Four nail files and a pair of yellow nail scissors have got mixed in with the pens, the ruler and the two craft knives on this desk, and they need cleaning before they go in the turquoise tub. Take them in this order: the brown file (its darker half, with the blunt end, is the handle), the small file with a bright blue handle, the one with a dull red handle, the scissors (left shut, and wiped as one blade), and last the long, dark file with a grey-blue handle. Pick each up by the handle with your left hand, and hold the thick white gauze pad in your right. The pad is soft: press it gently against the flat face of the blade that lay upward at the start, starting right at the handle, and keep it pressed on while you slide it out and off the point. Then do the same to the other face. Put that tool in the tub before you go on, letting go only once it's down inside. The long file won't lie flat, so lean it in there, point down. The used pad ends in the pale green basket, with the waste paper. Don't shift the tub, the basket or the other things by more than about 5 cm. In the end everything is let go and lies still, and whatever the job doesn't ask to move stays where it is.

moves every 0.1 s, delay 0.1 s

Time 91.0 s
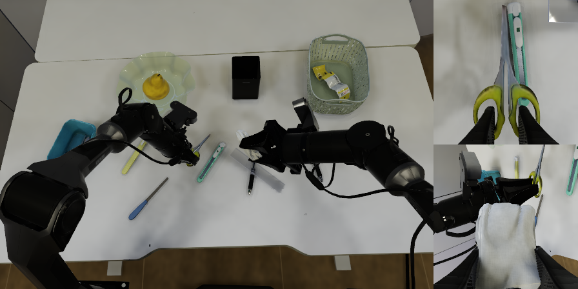C566 R507666317415551517545585471037 L474704326534594499575472441016

R481502486496497502490 L504480469496500491490
R477502484495497502490 L504479466496499490490
R472503480495496502490 L505477460495499488490
R479505486495498502490 L504481470496500491490
R481506489496498501490 L504482473497500491490
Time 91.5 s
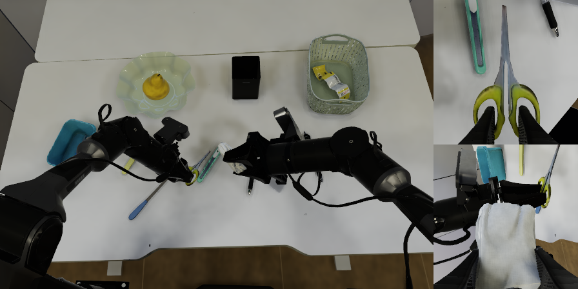C566 R499665309413549509545585472037 L475698312546589492572458445016

R482507491496499501490 L503482474498499491490
R482507490496499500490 L503483474498499491490
R484506492496499500490 L504484477498500492490
R488506495496500500490 L503487483499500494490
R490506497497500500490 L503488485500500495490
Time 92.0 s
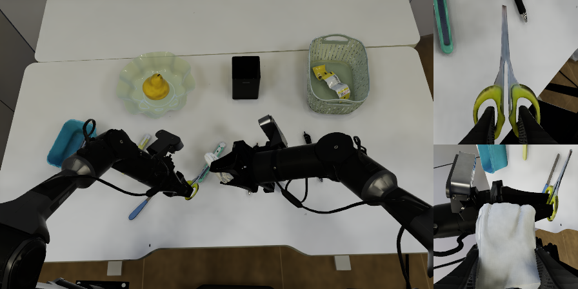C566 R493666305412548505545585472037 L476694303554584490569449448016

R491506498497501500490 L502489487500500496490
R492505498497501500490 L502489488500500496490
R492505498497501500490 L502490488500500496490
R492505498497501500490 L501490489500500496490
R492506498497501500490 L501490489500500496490
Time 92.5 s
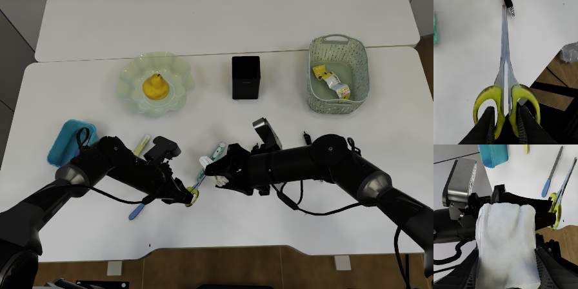C566 R491666304412548503545585472037 L476693300557581489567446449016

R493506499497501500490 L501490490500501496490
R495506500 L502492493501501497490
R496506501 L501493495
R496505501 L501494496
R496506501 L501494497
